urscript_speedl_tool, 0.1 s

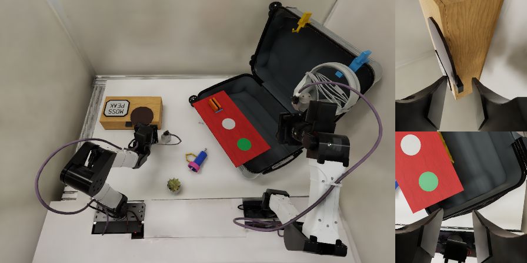R 313 643 379, -4 71 70, 100 0 5, 45. L -258 870 543, -9 45 89, 2 89 -45, 37. Camera 950, 1 86 52, 100 -2 0

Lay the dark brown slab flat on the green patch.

speedl(in_tool([0.000, 0.000, 0.000, 0.00, 0.00, 0.00]), a=5) # right
rq_move(121) # right
speedl(in_tool([-0.002, -0.006, 0.018, 0.00, 0.00, 0.00]), a=5) # left
rq_move(143) # left
